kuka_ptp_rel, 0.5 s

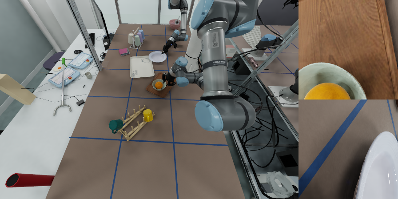R joints -3 -96 88 12 53 -65, 257 -288 33, 55 64 -54, 36 41 84, 10. L joints -13 -76 -128 -126 -86 48, 258 313 125, 25 -22 -94, -72 61 -33, 33. Camera 377 1048 914, 2 -57 -82, -100 -3 -1

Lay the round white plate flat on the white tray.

R: PTP_REL {A1 1.66, A2 -4.68, A3 11.65, A4 -7.42, A5 1.71, A6 0.35}
R: GRIP(0.0)
L: GRIP(32.8)
